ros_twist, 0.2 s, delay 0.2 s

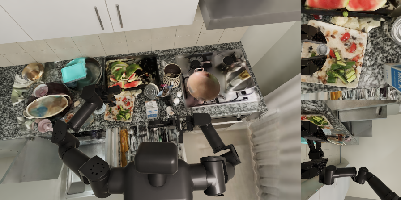R 304 20 184, 1 100 0, 0 0 100, 44. L 504 284 88, 1 -23 -97, -100 -8 1, 30. Camera 33 12 1262, 38 0 -93, -3 -100 -2

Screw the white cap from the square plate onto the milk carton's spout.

right_twist: {linear: {x: 0.000, y: 0.000, z: 0.000}, angular: {x: 0.00, y: 0.00, z: 0.00}}
right_gripper: {position: 0.044}
left_twist: {linear: {x: -0.083, y: -0.061, z: 0.086}, angular: {x: -0.48, y: -0.03, z: 0.01}}
left_gripper: {position: 0.000}
